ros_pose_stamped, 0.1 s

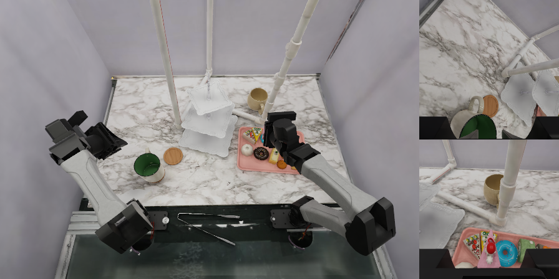R 295 -202 152, 83 8 -55, 8 -100 -2, 27. L 211 344 243, 68 -23 -69, 31 -77 56, 32. Camera -167 42 961, 49 -1 -87, -1 -100 0
right_pose: {position: {x: 0.2951, y: -0.2018, z: 0.1518}, orientation: {x: -0.880, y: -0.032, z: -0.473, w: 0.030}}
right_gripper: {position: 0.0268}
left_pose: {position: {x: 0.2105, y: 0.3440, z: 0.2427}, orientation: {x: 0.884, y: 0.255, z: 0.322, w: 0.222}}
left_gripper: {position: 0.0322}

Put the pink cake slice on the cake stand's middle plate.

right_pose: {position: {x: 0.2981, y: -0.1626, z: 0.1778}, orientation: {x: -0.871, y: -0.037, z: -0.488, w: 0.046}}
right_gripper: {position: 0.0212}
left_gripper: {position: 0.0323}
